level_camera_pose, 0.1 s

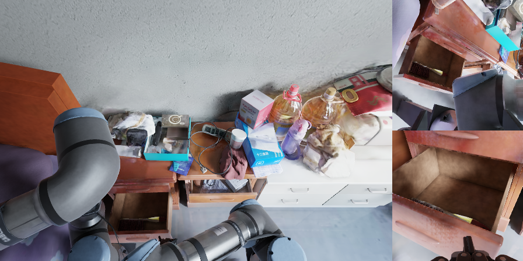R -194 1086 227, -39 61 69, 88 3 47, 0. L -550 659 183, 49 76 43, 74 -62 25, 88. Camera 1299, -1 77 64, 100 2 0
R451771307461561569588503547000 L363665296549576543574438525088

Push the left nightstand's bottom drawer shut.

R452776303465558573592506539000
